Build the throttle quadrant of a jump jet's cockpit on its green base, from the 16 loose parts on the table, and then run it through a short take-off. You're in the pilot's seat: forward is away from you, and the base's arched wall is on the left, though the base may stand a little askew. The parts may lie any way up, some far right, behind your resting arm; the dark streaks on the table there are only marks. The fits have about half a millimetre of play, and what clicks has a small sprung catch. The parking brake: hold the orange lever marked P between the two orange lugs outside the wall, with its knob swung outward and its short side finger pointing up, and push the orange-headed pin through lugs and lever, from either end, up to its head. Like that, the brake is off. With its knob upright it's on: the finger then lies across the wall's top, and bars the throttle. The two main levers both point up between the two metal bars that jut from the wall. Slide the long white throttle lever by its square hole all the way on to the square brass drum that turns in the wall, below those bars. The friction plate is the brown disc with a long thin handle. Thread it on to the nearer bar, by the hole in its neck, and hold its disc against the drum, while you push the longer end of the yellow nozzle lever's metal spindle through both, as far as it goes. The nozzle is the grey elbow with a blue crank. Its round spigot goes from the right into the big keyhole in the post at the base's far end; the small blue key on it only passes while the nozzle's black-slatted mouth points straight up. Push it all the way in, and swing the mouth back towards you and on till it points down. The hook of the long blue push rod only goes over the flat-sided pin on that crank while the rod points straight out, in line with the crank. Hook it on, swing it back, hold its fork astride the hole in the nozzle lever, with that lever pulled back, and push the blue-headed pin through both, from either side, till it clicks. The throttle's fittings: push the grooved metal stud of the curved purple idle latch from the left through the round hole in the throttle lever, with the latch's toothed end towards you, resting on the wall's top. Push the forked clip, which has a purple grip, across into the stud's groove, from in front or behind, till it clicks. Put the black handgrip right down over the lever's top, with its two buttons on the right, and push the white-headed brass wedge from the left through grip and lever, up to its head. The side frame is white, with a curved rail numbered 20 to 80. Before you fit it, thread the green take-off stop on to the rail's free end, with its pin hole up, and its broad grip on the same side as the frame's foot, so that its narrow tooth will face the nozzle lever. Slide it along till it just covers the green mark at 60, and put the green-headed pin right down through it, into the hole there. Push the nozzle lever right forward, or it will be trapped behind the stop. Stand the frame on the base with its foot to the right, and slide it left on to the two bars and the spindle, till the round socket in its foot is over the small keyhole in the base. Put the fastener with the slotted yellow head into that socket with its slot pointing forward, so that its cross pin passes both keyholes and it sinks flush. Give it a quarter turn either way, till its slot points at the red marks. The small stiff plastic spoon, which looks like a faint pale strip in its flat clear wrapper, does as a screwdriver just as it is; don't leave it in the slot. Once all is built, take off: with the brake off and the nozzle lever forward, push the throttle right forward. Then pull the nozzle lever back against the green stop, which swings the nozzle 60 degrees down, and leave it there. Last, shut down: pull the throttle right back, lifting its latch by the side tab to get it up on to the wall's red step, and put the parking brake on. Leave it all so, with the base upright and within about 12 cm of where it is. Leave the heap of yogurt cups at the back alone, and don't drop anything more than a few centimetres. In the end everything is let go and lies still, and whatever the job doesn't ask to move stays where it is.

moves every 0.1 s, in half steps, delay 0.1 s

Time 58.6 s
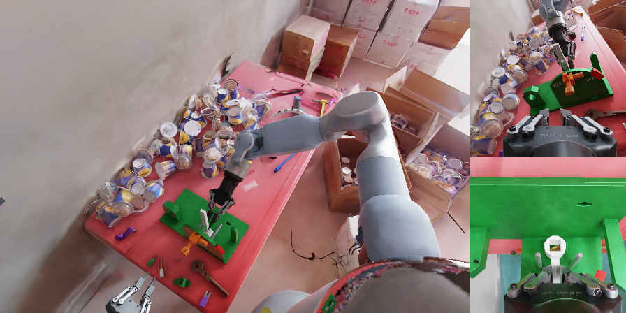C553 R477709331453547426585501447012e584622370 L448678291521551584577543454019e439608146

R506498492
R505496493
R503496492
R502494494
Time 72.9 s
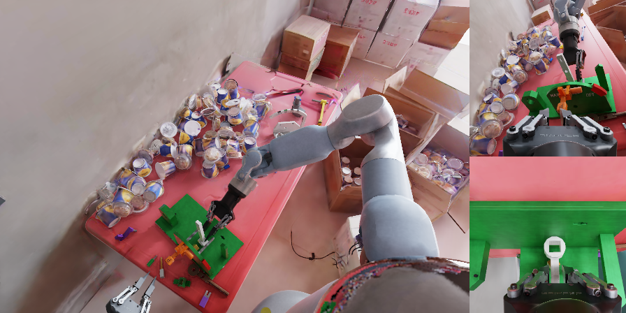C553 R473713324440544433574500433021e589624369 L448678291521551584577543454019e439608146

hold
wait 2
R498490499507500493500
R498480499515502486500
R493464495516502487500
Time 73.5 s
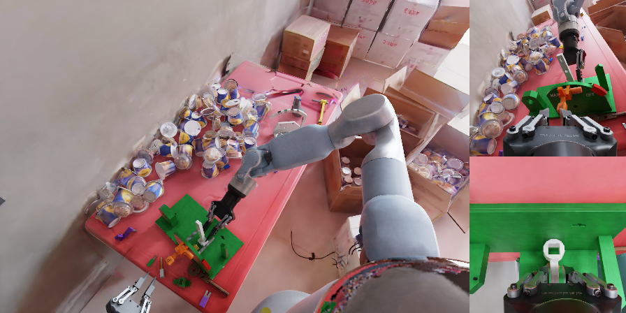C553 R473713325442551436574499432021e590622369 L448678291521551584577543454019e439608146

R495462494519500486500
R495462494519498486500
R493460495519500486500
R495468497516500487500
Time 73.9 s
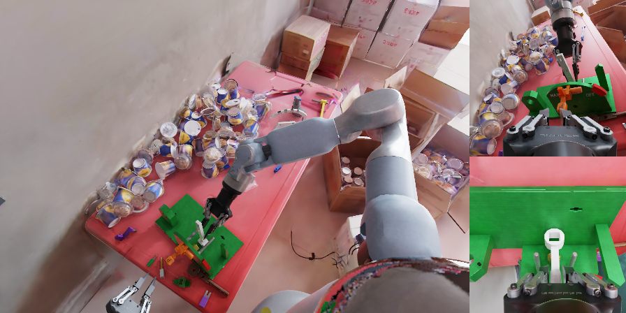C553 R473707324449566445573500432021e592618369 L448678291521551584577543454019e439608146

R496468495515500489500
R498482496509500494500
R497488493
hold
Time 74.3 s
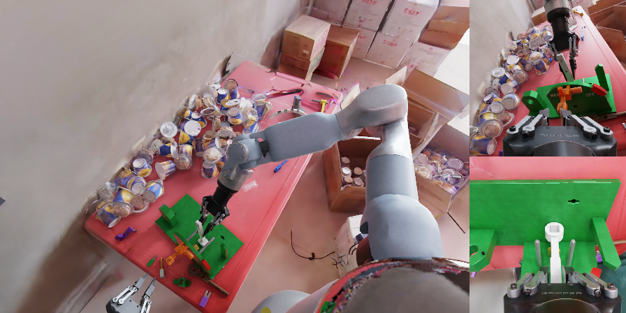C553 R473703324452572449573501432021e592616369 L448678291521551584577543454019e439608146

hold
R500498500500500500479
R500498500500500500479
R500498500500500500485
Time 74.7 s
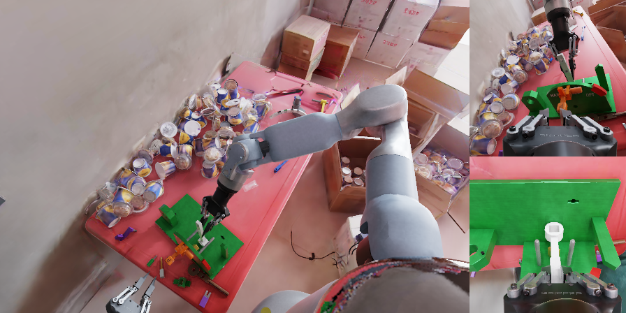C553 R473703324452572449573501432016e593616368 L448678291521551584577543454019e439608146

R500500500500500500485
R500500500500500500485
R505492493509500508490
R508484488516500519490
R515486474522498528490
R517492468528498534490
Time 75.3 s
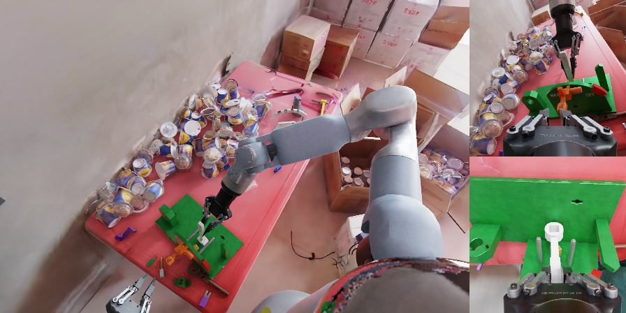C553 R473702324443571459572519433016e600616366 L448678291521551584577543454019e439608146

R523498460528498534490
R524498458529498532490
R522500462524498529490
R521500463517498524490
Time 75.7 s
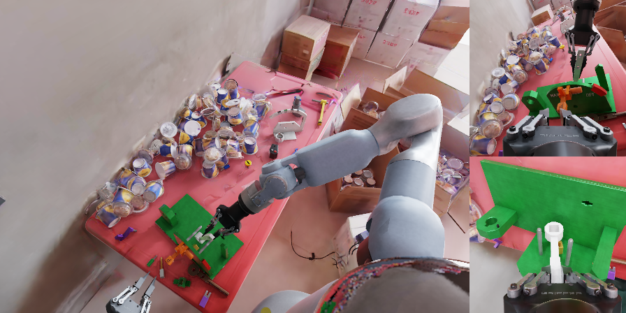C553 R476702319427562473564550441016e611617361 L448678291521551584577543454019e439608146

R513502477509498511490
R506500487
hold
hold
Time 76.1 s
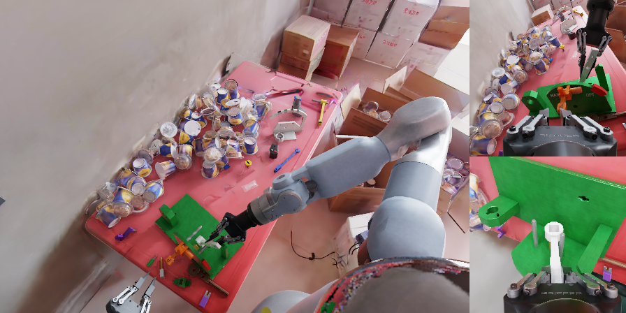C553 R478702316424560475562555444016e614617359 L448678291521551584577543454019e439608146

hold
R496500495499502502490
R492502490499504504490
R496504488
R503504492
